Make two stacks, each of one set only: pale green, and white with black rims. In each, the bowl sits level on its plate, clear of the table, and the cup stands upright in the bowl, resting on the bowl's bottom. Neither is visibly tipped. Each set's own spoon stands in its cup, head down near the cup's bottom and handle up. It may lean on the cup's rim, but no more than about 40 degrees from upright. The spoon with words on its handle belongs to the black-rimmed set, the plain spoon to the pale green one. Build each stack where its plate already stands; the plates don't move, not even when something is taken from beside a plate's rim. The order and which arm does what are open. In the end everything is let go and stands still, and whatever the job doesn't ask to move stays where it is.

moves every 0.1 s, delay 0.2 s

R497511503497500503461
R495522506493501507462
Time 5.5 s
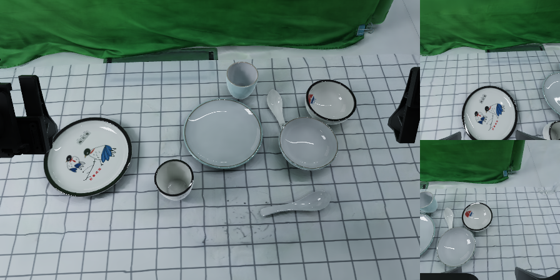C563 R581615314500568574600499500075 L433613312502566575600498499074

R491536509489501510476
R488548512485501513500
R490543509486501512509
R489543508486502513500
R488543508486502514500
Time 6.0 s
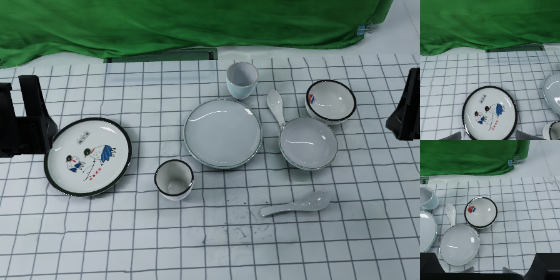C563 R579623317496574567600506499037 L433613312502566575600498499074

R488540507488501513500
R488541507487501513500
R488537507488501513500
R489535507489501512500
R491528506491501510500
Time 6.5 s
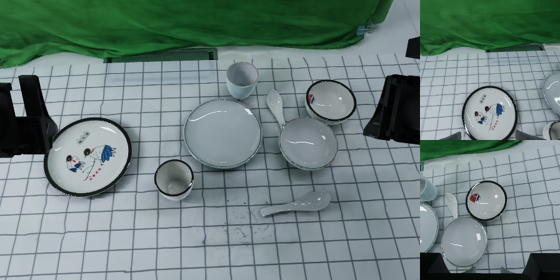C563 R575637320487583555598519496034 L433613312502566575600498499074

R492521506493502509500
R494515506495502508500
R495514507496501507500
R496514505496501506500
R496514504495501506500
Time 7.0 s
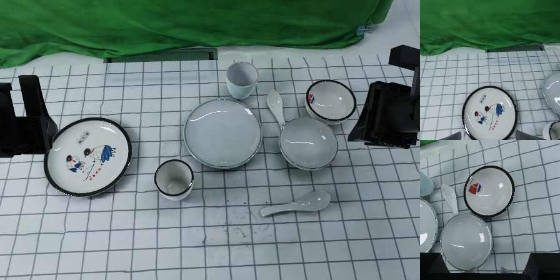C563 R572646322479586546596527492034 L433613312502566575600498499074

R496514503495501505500
R497513504495501505500
R497514502495501505500
R498511502496501504500
R499509500497501503500
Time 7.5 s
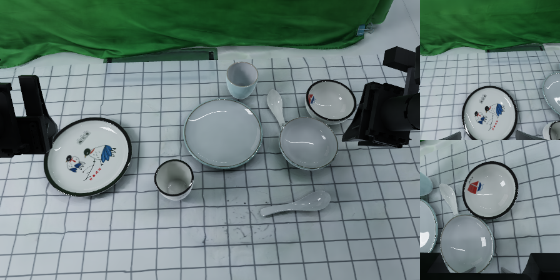C563 R571649323476587543595531491034 L433613312502566575600498499074

R499506500498501503500
R499505500498501503500
R499505500498501502500
R500506500498501502500
R500506500
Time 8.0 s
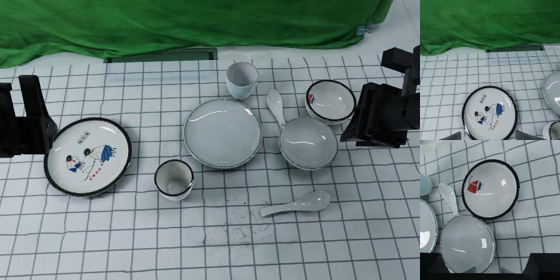C563 R571650324475587542594532490034 L433613312502566575600498499074

R500505500
R500502500
hold
hold
hold
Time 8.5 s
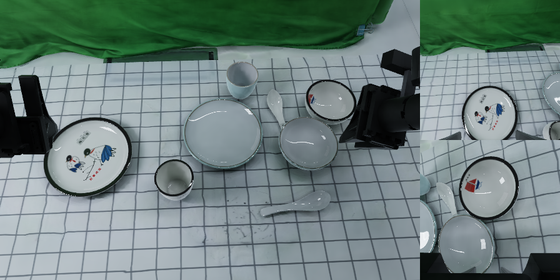C563 R571652324474588540594533489034 L433613312502566575600498499074

R497512503
R495523505
R493534507
R492542505
R492537503
R492528502
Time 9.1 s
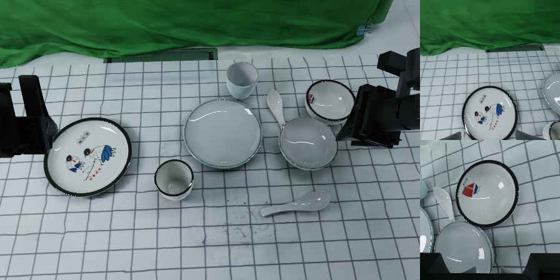C563 R571657327474587542593534488034 L433613312502566575600498499074

R494515501501498499493
R496508500501499499493
R497507497
R497507494498499499506
R496508493
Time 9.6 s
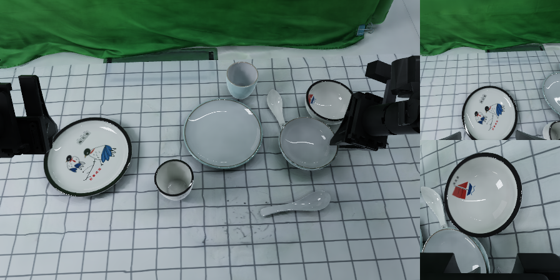C563 R569664329473587542593534488026 L433613312502566575600498499074

R496508492497499499500
R497508492497499499500
R498507493
R500504497499500499492
R501501499500500499492
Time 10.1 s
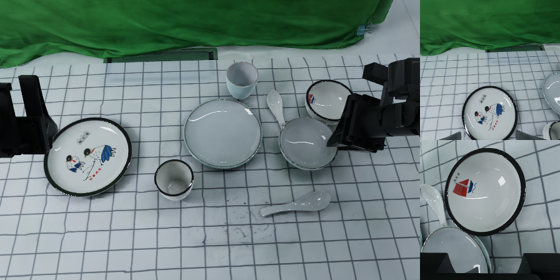C563 R568665328473587541593534489028 L433613312502566575600498499074

hold
hold
hold
hold
hold
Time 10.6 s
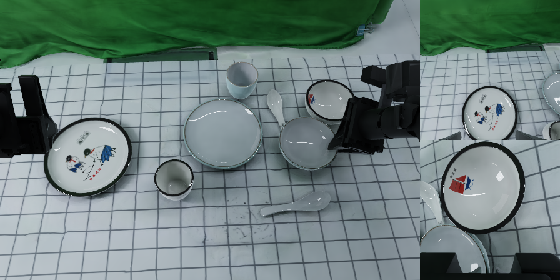C563 R568666327474588540594533488020 L433613312502566575600498499074

hold
R500499501500500500480
R500499500500500500480
R500499500500500500492
R500499500500500500495
R500499500500500500495
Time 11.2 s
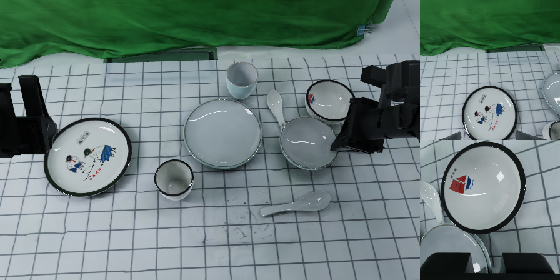C563 R568666327474588540594533489005 L433613312502566575600498499074

R500499500500500500495
R500491500
R500483499
R496469499
R492455500
R479450506
R468448512505500501495
R464453512505501502495
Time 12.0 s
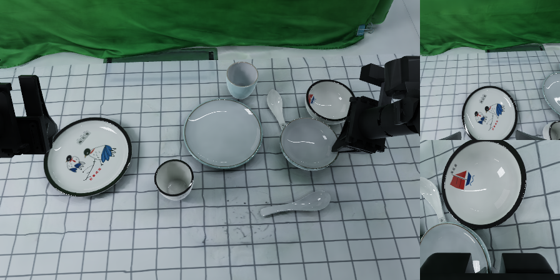C563 R568663326475590537594531488005 L433613312502566575600498499074

R460466511504502503495
R460476511502503503495
R460483513502503503495
R458489516502503503495
R461496516501504502495
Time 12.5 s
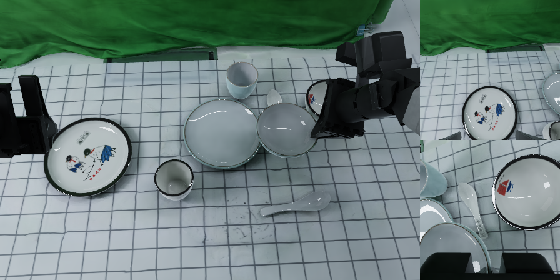C563 R553653329475589539595531491005 L433613312502566575600498499074

R466499515501504502495
R473497515502504502495
R478494516503504503495
R481491517504504503495
R483490517504503504495
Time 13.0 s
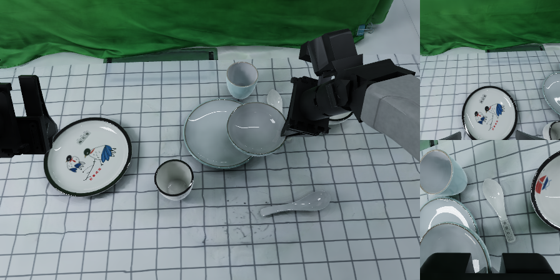C563 R539655330475590537595530491005 L433613312502566575600498499074

R484490516504502504495
R485490515504502504495
R485490514504502503495
R485490514504501503495
R484490514504501503495
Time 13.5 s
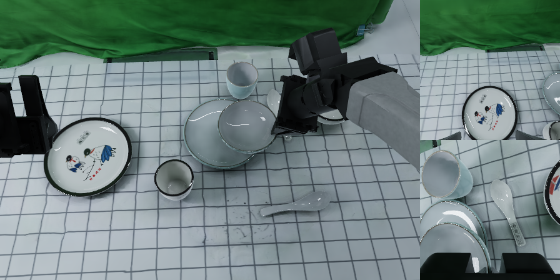C563 R535656332476590537595530489005 L433613312502566575600498499074

R487490513504501504495
R491490512504501504495
R494489511504501503495
R494489511504501503495
R494489511504501503495
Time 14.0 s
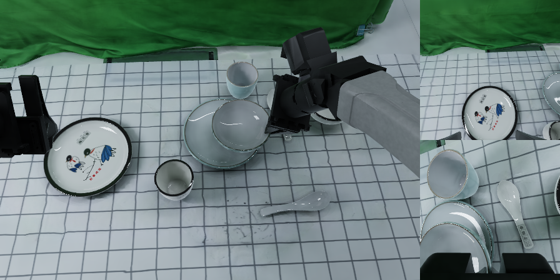C563 R532657333476590537595530489005 L433613312502566575600498499074

R494489511504501504495
R494490510504501503495
R495493508503501503495
R497496505
R498498502
hold
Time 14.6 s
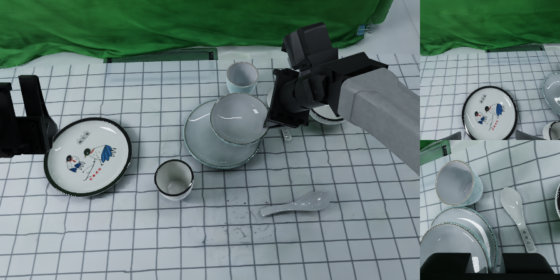C563 R531654335475588541594532488005 L433613312502566575600498499074

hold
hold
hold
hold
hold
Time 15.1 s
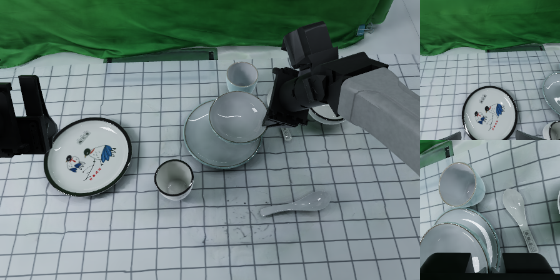C563 R530654336474588541594533489005 L433613312502566575600498499074

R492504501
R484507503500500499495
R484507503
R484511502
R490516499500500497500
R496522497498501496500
